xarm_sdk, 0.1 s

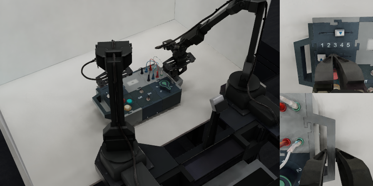R 267 -158 86, 22 -1 -98, -4 -100 0, 14. L 313 137 109, 18 0 -98, -3 -100 -1, 0. Camera -583 597 1072, 60 -39 -70, -55 -83 0
right.set_servo_cartesian([266.6, -158.1, 85.6, 179.9, -12.8, -2.5])
right.set_gripper_position(182)
left.set_servo_cartesian([313.1, 137.3, 108.7, -179.6, -10.4, -1.8])
left.set_gripper_position(0)

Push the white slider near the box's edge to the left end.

right.set_servo_cartesian([261.2, -159.2, 78.7, 179.6, -11.7, -2.7])
right.set_gripper_position(0)
left.set_servo_cartesian([332.1, 106.5, 106.7, -179.3, -10.4, -2.2])
